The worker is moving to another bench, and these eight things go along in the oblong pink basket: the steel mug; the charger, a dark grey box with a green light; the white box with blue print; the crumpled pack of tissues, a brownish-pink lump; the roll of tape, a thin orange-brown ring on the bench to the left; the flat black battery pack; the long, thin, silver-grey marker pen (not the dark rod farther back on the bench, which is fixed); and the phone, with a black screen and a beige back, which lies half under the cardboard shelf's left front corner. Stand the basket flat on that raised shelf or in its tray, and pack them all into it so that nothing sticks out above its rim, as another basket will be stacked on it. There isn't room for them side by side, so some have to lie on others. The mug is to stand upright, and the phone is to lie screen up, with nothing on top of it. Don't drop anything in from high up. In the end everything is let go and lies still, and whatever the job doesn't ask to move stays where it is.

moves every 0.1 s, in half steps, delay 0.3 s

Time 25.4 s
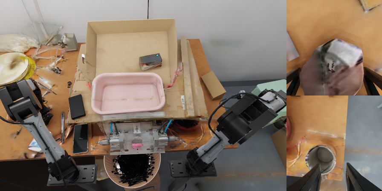C555 R618693352490594534599506512041 L356723363478595476422498563098

L501504496
L501502496
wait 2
L500502498498500500495
L500502498498500500495
L500502500500500500492
L500500502502500500492
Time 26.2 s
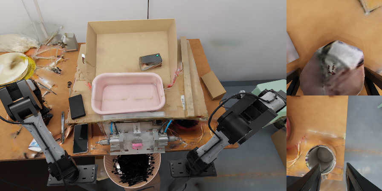C555 R618693352490594534599506512041 L356723363478594476422498563097

L500500500500500500492
L500500498500500500492
L500498500500500500492
L500498500500500500492
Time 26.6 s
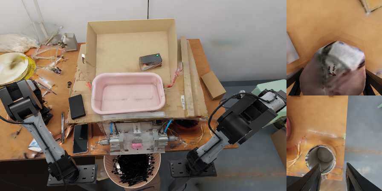C555 R618693352490594534599506512041 L356724363478594475422498563086

L500498500500500500492
L500498502502500500492
L500498502502500500495
L500498500500500500495
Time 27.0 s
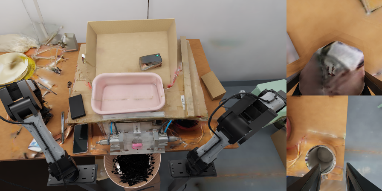C555 R618693352490594534599506512041 L356724362478594475422498563078

L495486505500500500506
L491476510
L495448513502504500500
L498422518506508501500
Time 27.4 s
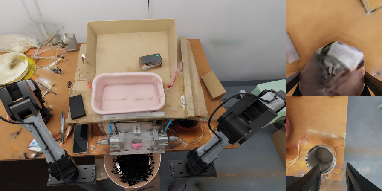C555 R618693352490594534599506512041 L356724362478594475422498563078

L529392517510524502500
L552360525516540504500
L583342524517558504500
L609354518515572499500
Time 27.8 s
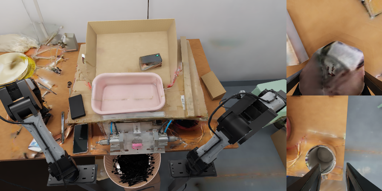C555 R618693352490594534599506512041 L357720360481594471422504563078

L621372509509582496500
L624382506507588496500
L630386507509594496500
L634388506509600496500
